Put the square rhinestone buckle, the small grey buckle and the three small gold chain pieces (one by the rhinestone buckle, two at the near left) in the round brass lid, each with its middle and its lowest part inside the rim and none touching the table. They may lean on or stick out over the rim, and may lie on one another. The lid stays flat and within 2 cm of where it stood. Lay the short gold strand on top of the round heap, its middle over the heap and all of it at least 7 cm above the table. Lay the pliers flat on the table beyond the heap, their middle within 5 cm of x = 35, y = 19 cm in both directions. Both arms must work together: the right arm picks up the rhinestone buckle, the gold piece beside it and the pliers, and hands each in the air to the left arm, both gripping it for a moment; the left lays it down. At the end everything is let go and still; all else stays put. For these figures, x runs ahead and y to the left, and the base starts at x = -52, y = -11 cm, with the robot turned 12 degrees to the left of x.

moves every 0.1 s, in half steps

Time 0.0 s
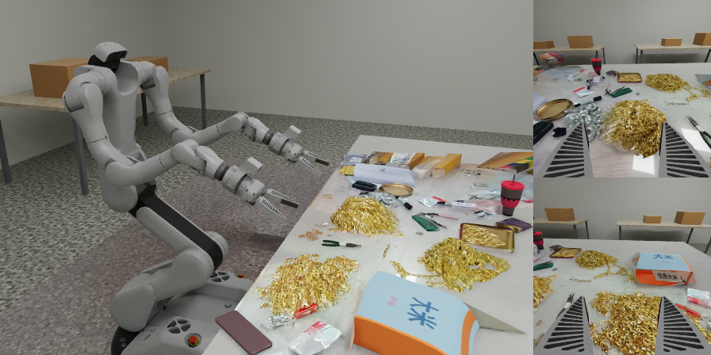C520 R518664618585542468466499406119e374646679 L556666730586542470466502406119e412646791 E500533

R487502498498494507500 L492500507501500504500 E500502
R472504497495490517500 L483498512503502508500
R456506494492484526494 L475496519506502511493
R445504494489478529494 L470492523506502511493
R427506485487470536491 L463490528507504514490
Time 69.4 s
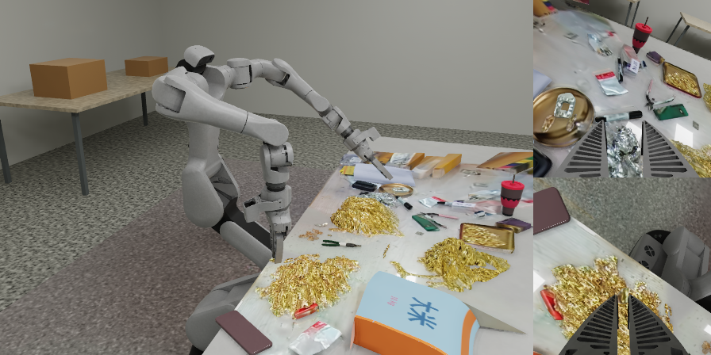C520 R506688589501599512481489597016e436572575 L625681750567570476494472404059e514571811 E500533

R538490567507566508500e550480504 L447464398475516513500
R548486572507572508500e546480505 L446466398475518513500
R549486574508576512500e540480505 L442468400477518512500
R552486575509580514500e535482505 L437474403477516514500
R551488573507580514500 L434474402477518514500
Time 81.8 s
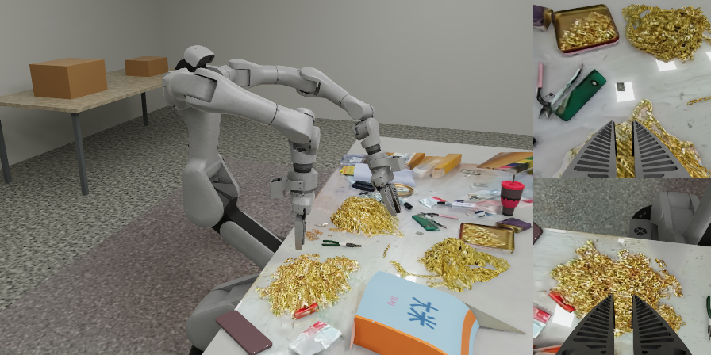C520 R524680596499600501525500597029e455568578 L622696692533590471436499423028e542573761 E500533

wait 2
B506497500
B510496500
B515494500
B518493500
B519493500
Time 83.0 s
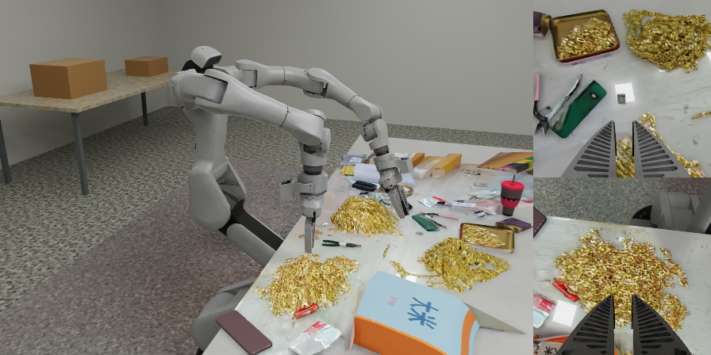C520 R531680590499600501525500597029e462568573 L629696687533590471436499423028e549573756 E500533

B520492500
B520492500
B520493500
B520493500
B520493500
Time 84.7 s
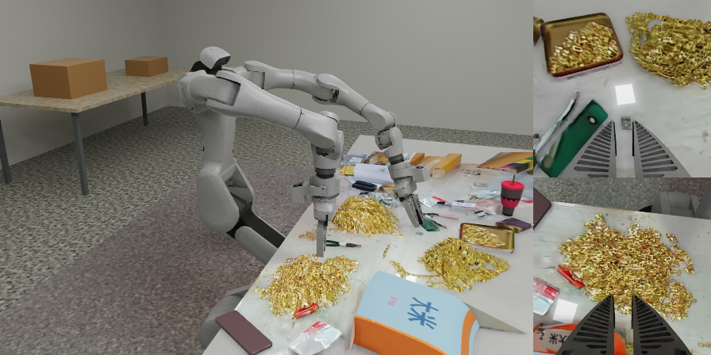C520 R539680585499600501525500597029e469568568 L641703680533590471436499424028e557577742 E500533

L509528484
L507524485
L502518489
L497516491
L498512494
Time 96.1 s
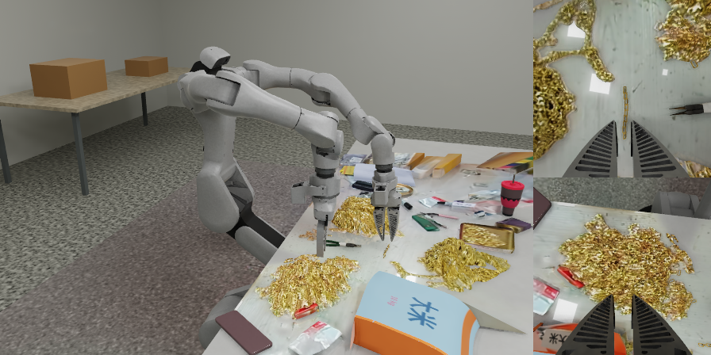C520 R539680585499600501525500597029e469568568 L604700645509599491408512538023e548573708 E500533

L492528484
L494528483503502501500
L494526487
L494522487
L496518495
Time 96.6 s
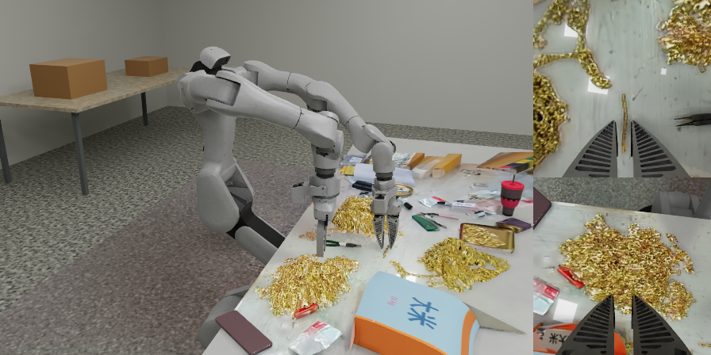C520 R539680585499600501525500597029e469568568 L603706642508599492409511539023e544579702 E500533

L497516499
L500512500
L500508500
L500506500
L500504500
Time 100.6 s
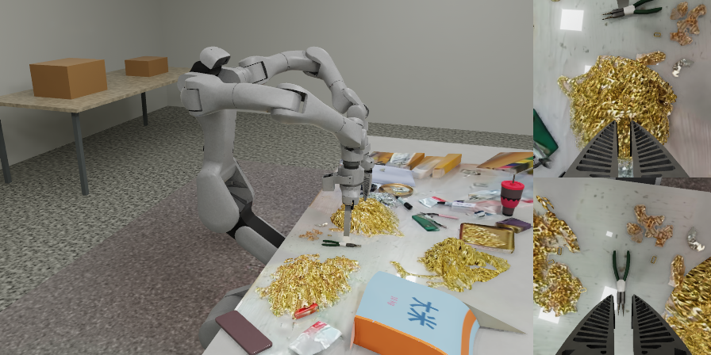C520 R569697653500600501524499597029e511582603 L592689709508599492409511540020e548555773 E500533

hold
hold
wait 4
R492520501
R482538502
R478540503
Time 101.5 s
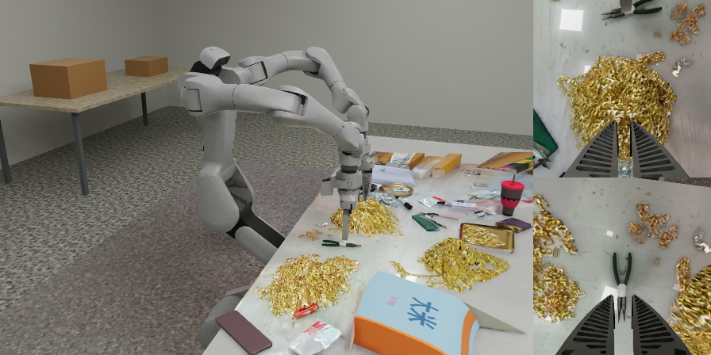C520 R568701652501600500524500597029e511584603 L592689709508599492409511540020e548555773 E500533

R484530501
R492522501
R494520500
R497516499
R498512501
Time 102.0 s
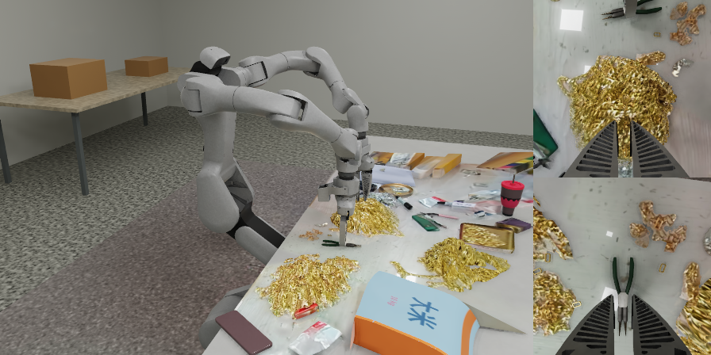C520 R566707653500600501524499597029e510587603 L592689709508599492409511540020e548555773 E500533

R498508501
R498506501
R500504500
R500504500
R500502500501500502494
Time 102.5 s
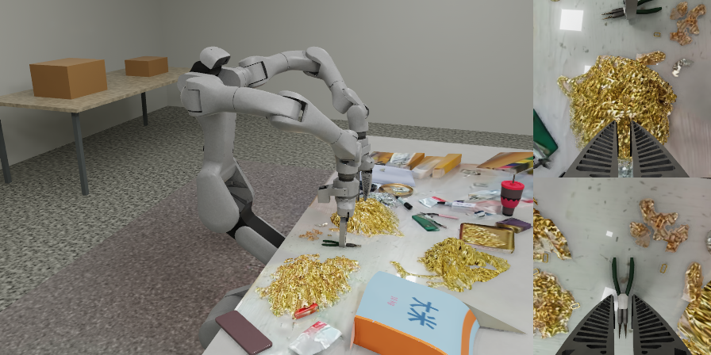C520 R566709652500600500524499597028e510588603 L592689709508599492409511540020e548555773 E500533

R500502500501500502494
R497500503501500502488
R493500505501498502488
R497500503501498502490
R496500501500500500491
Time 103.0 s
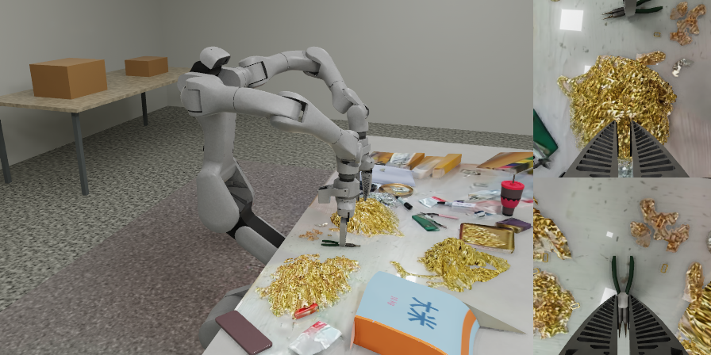C520 R566709652500600501524500597016e510588603 L592689709508599492409511540020e548555773 E500533

R500498500500500500494
R500498500500500500494
R502500499500500500504
hold
hold
hold
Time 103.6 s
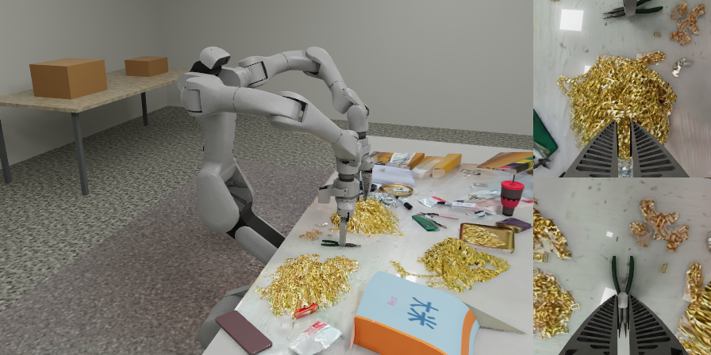C520 R566709652500600500524500597016e510587603 L592689709508599492409511540020e548554773 E500533

hold
R500480500 L500490500
R498460501 L498478501
R503432497500494500500 L499464496498500501500
R507414495501488497500 L498456494
R503416490505468496500 L491450480492498503500
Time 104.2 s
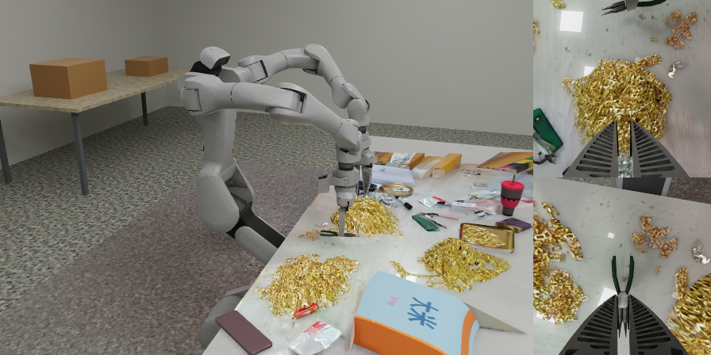C520 R564697652499600501516499599016e510581600 L591682708507599491409510540020e546552775 E500533

R497424486507448495500 L483448468487498506500
R492448484507436495500 L470462451481498511500
R488464483506432494500 L461474435475498513500
R481474483506432494500 L453486425472498516506
R481476483506432494500e483512474 L447492419470498517506
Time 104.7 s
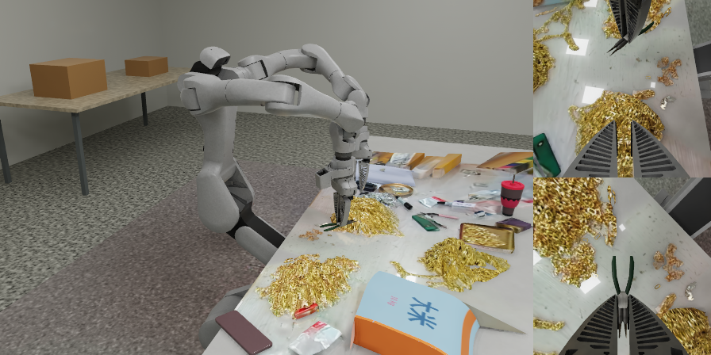C520 R563686649504600507459495591016e507575595 L583674694498596472408509537024e544552780 E500533

R477480483505432496500 L448492418471498519505e498538520
R468486481505432496500 L446492417469498519500e501542516
R469486485506434494500 L439502422470496523500
R474484486506436492500e463454456 L445496420469496521500
R482480489506442492500e465438461 L452492423471498519505
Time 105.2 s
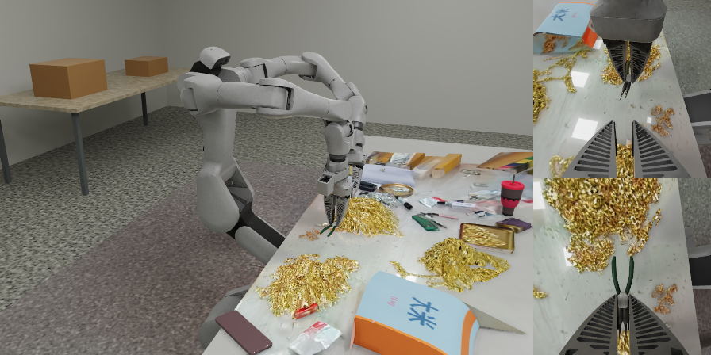C520 R557684644502599512417495555016e500575587 L571671672484584448406503534028e545560782 E500533

R499468498507452489500 L454494429474498517505
R504476499505466490500 L461500435477498514500
R501482497504474492500 L464504438481498513500e510538492
R504488499502486495500 L470512449486498509500
R505492502 L470526457492498507500
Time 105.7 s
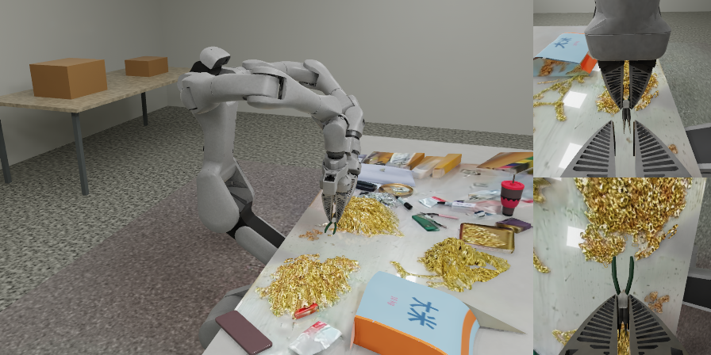C520 R556681643504599516406499533016e495568583 L563672658477572435406500533031e547568780 E500533

R504496501 L479524465496500506500
R504496501 L486520471
R504496501 L491518475
R504496501 L493516479
R504498501 L493516479
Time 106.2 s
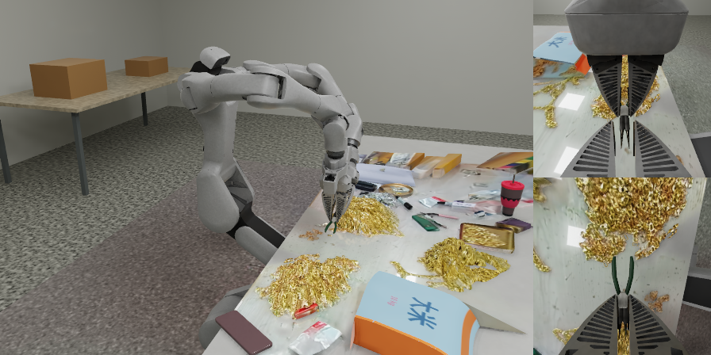C520 R556680644505599516406499533016e495568582 L560677653476571434406499533031e550571775 E500533

L493516479
L494508487
L497500492
L501496496498498501494
L501498496498498501494
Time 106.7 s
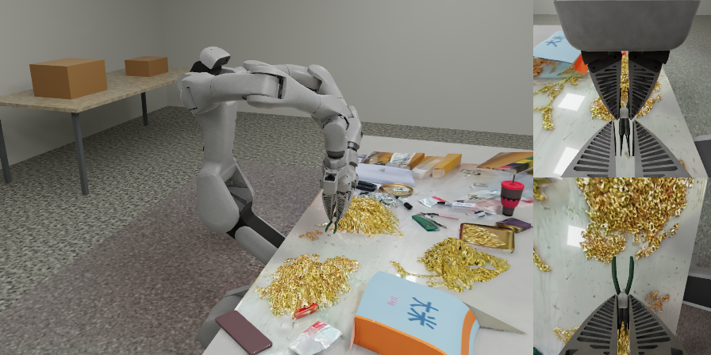C520 R556680644505599516406499533016e495568582 L559679650476571434406499533029e551572773 E500533

L499498496498498501488
L499498498499500503488
L499498498501500502489
L499498498500500500490
L499498498500500500491
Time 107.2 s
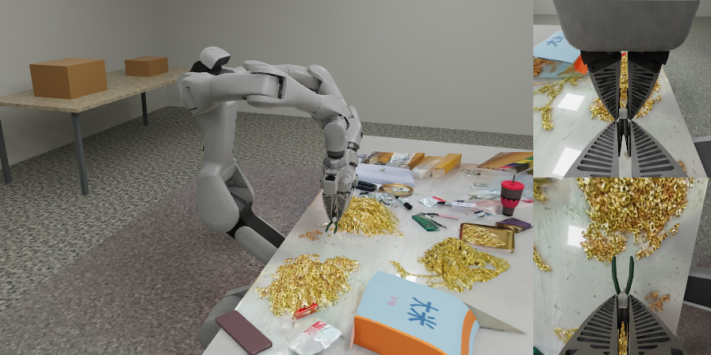C520 R557680644505599516406499533016e495568582 L559679650476571434406499533017e551573773 E500533

L500498500500500500494
L500498500500500500504
hold
hold
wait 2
R500500500500500500519
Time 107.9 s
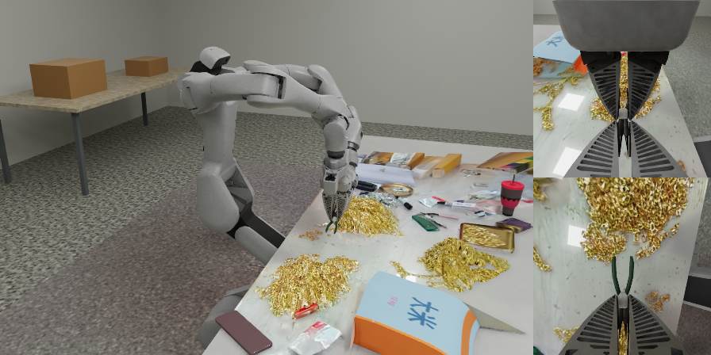C520 R557680644505599516406499533016e495568582 L559679650476571434406499533017e551572773 E500533

R500500500500500500519
R499494496500500500513
R498486494
R497478492 L513498512503494501500
R496476489 L522496526507490502500
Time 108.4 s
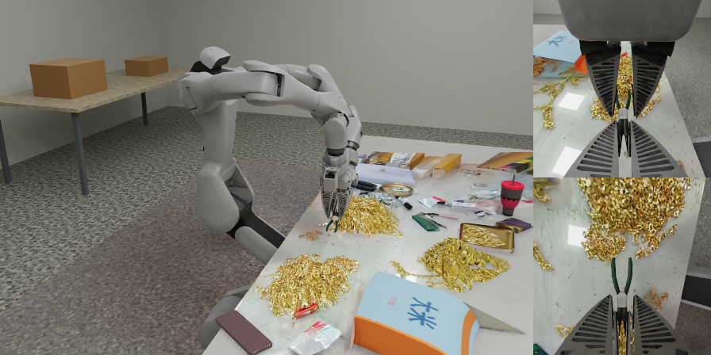C520 R556678643505598517406499533034e494566582 L559679651476571434405498532017e550572774 E500533

R497472484 L538500525515478501500
R495470480 L548506517522468503500
R493468475498502501500 L556510514528458501500
R491468467496504501500 L560512513530452500500
R489474457496506501500 L564514514530446500500
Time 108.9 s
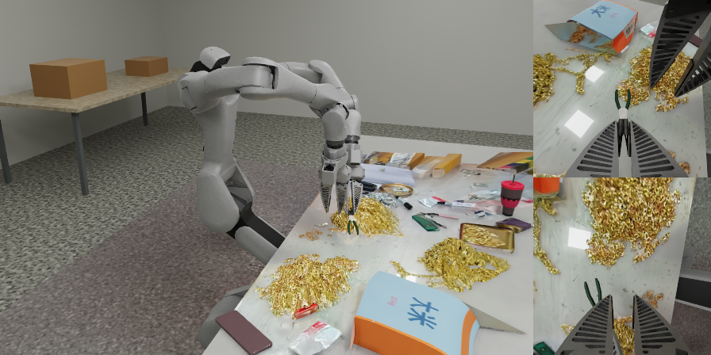C520 R554670638505599516406499534034e490561579 L574679655497583444400493493017e551567771 E500533

R487480450496508501500 L571516516529440498500
R483490445495512504500 L569518516523440494500e517522456
R489494463497508503500 L538518512513464495500e510526475
R487498462497508503500 L533528516514460497500
R484498446494512502500 L559522518514442491500
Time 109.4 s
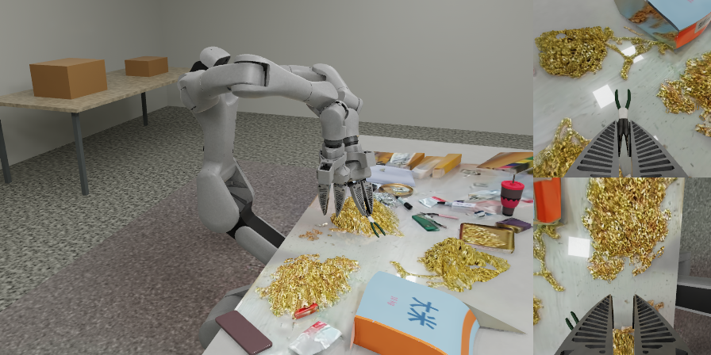C520 R551668627503599512409498541034e485559576 L589681659524590463415501448017e554569761 E500533

R479498433492514503500 L573516510510434486500
R478498431492514503500 L571516509504434482500
R478496431495514504500 L568518508499434479500
R478496436495514504500 L564522507494436477500
R481496439494514502500 L589490499490434465500e486410331
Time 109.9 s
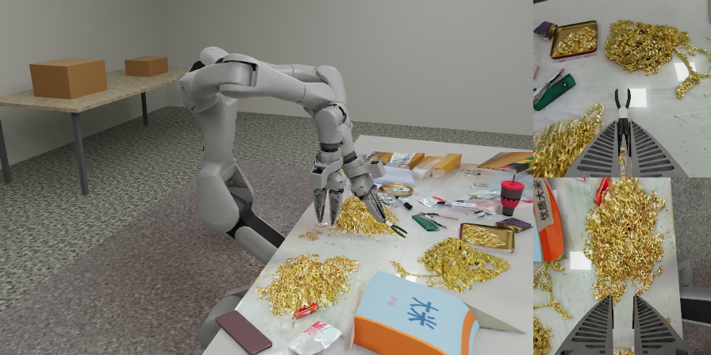C520 R545668611501600507414498552034e478559572 L603689664550585487457512410017e556570742 E500533

R482498443494512502500 L606472495485434457500e467434313
R481498445494510502500 L609474498481434452500e451480310
R483498451494510502500 L606490495479440450500e446538332
R484496455496510501500 L592508489477448453500e443590361
R486498458496508501500e484484497 L554546485485470469500
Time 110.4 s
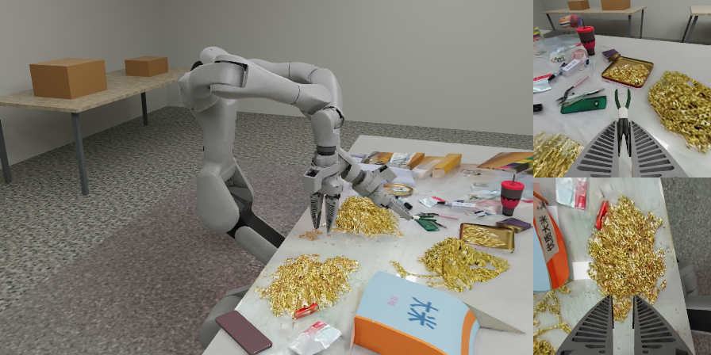C520 R541669599500600502419498559034e472558570 L626689665578562509509503400017e547572708 E500533

R489498462496508501500e487482498 L531574491490484482500
R499492473497506499500 L519578500495492491500
R498494475497506499500 L510572499
R494498477 L508560497e474554481
R494498477498504501500 L508552497e476548485
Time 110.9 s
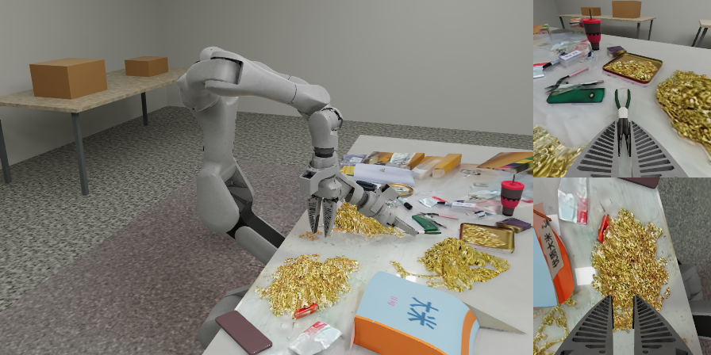C520 R539668592500600500422500562034e469556569 L632704666581558512516499401017e541591701 E500533

R496498489 L502530493
R501500496 L496516495
L497504492500502500515
L499500492500502500515
L497500492500502500510
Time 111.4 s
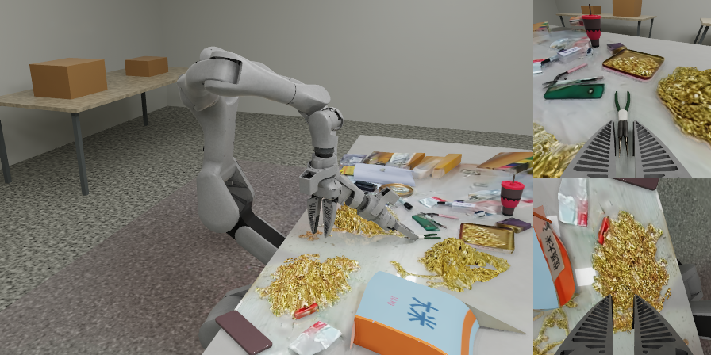C520 R539668591500600500422500563034e469556569 L632707666581558512516499401030e539594700 E500533

L498502494
L498500494
L499502496
hold
hold
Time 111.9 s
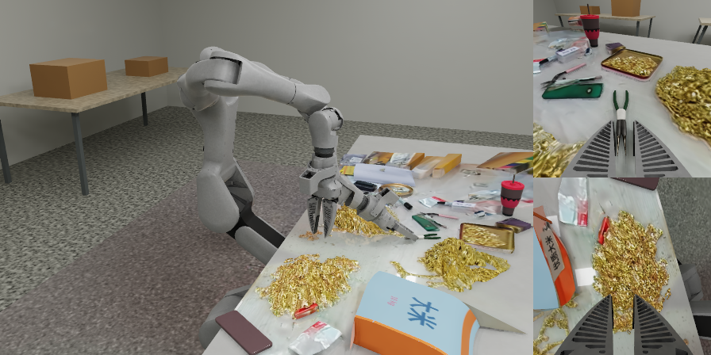C520 R539668591500600500423500563034e469556569 L632708665581558512515499401030e539593700 E500533

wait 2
L500482500
L500464500
L499434503
L497418503
L492410501
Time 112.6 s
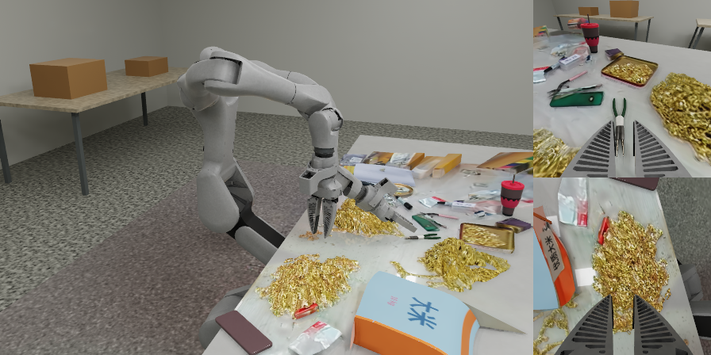C520 R539668591500600500423500563034e469556569 L629696664581558511514499401030e542583701 E500533

L488410502
L489426504
L493440505
L498468507e494464494
L503486508e493482492
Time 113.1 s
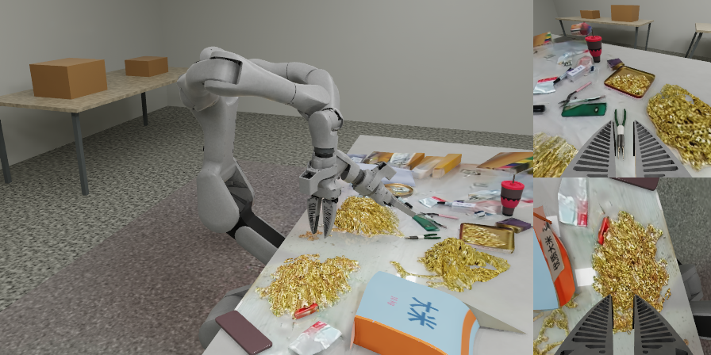C520 R539668591499600500423500563034e469556569 L627683664581558511515499401030e544571702 E500533

L501494502
hold
L499500504
L499500504
hold
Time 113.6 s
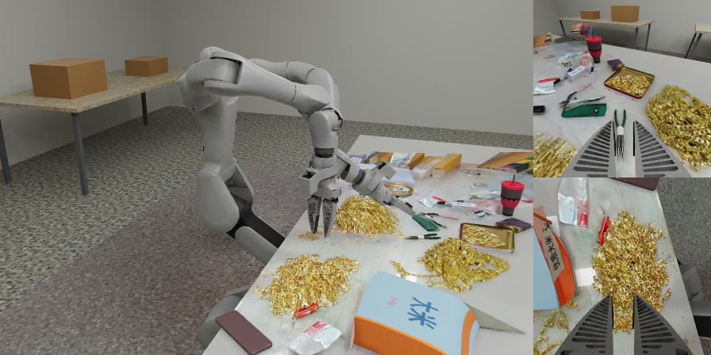C520 R539668591499600500423500563034e469556569 L627683664581558511515499401030e543570702 E500533

hold
hold
hold
hold
hold
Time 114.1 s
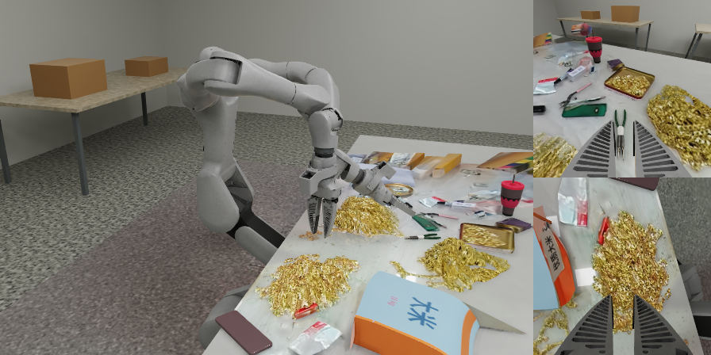C520 R539668591499600500423500563034e469556569 L627683664581558511515499401030e543570702 E500533

hold
hold
hold
hold
hold
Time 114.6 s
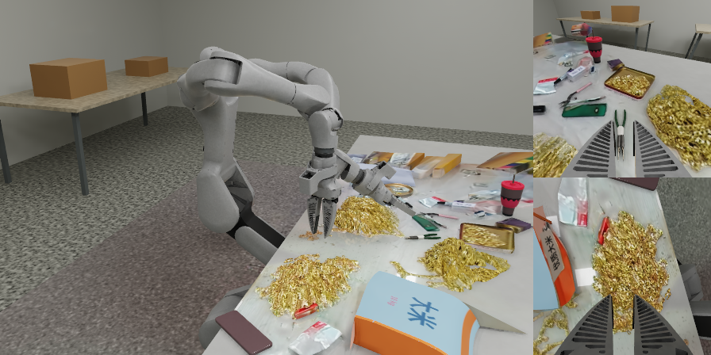C520 R539668591499600500423500563034e469556569 L627683664581558511515499401030e543570702 E500533

hold
hold
hold
hold
hold
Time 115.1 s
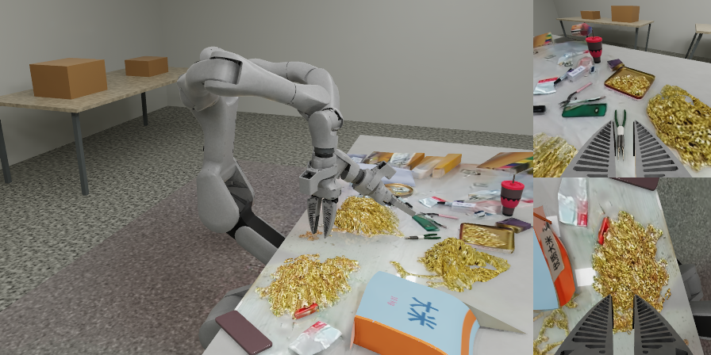C520 R539668591499600500423500563034e469556569 L627683664581558511515499401030e543570702 E500533

done
